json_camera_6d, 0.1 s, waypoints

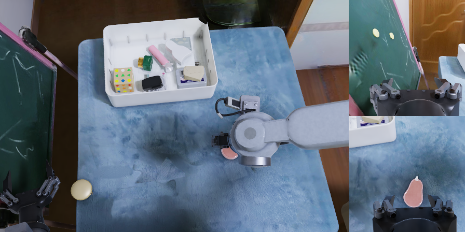R 153 72 1017, 0 11 99, 100 3 -1, 73. L -355 124 920, -29 -69 66, 95 -28 13, 90. Camera 1016, 0 -43 -90
{"right": {"position": [0.153, 0.072, 1.017], "rotation": [0.034, -0.993, 0.114, 0.999, 0.034, -0.006], "gripper": 0.073}, "left": {"position": [-0.355, 0.124, 0.920], "rotation": [-0.092, -0.667, -0.740, 0.952, -0.278, 0.132], "gripper": 0.090}}

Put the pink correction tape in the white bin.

{"right": {"position": [0.159, 0.089, 1.023], "rotation": [0.042, -0.992, 0.121, 0.999, 0.041, -0.012], "gripper": 0.074}, "left": {"position": [-0.355, 0.124, 0.920], "rotation": [-0.092, -0.667, -0.740, 0.952, -0.278, 0.132], "gripper": 0.090}}
